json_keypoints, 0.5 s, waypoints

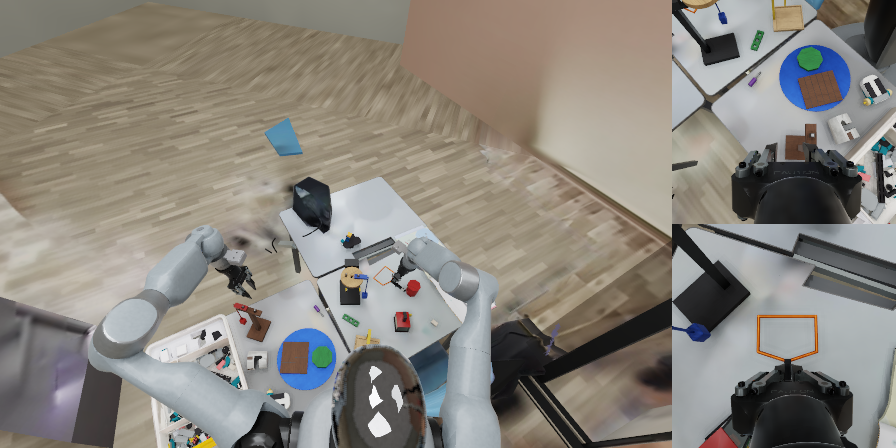R 634 -176 74, 10 17 -98, 76 -65 -3, 10. L 450 381 266, -6 -29 -96, -98 21 0, 37. Camera -56 63 1292, 64 2 -77, 5 -100 1
{"right": {"points": [621.6, -196.4, 191.6, 622.5, -166.2, 74.5, 645.2, -185.5, 73.5]}, "left": {"points": [457.4, 415.6, 380.6, 422.4, 387.3, 265.8, 478.1, 375.6, 265.9]}}

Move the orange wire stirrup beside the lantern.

{"right": {"points": [595.6, -206.3, 210.4, 589.5, -173.0, 94.9, 608.3, -179.6, 93.7]}, "left": {"points": [457.2, 415.2, 380.5, 421.9, 387.1, 265.6, 478.5, 375.1, 265.7]}}
